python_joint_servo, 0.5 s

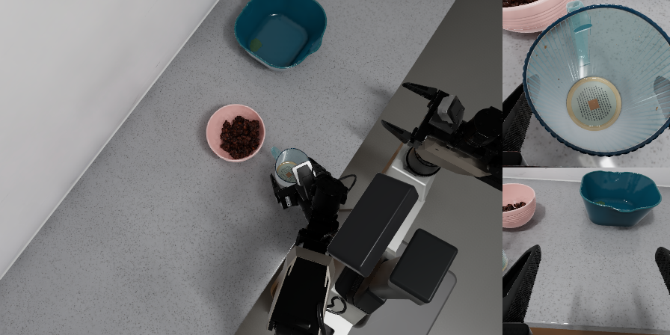R joints 0 1 -1 0 1 -2, 132 -333 196, 99 6 -15, 7 -100 1, 100. L joints -74 127 -62 -30 36 -23, 243 -103 75, 72 -42 -55, -50 -87 0, 97. Camera 212 108 1071, 11 -16 -98, -81 -58 0
right.servo_j([-0.002, 0.017, -0.014, -0.004, 0.022, -0.032])
right.gripper.move(0.100)
left.servo_j([-1.285, 2.221, -1.077, -0.530, 0.630, -0.407])
left.gripper.move(0.097)

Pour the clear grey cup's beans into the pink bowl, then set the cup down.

left.servo_j([-1.321, 2.142, -1.037, -0.467, 0.661, -0.435])
left.gripper.move(0.099)
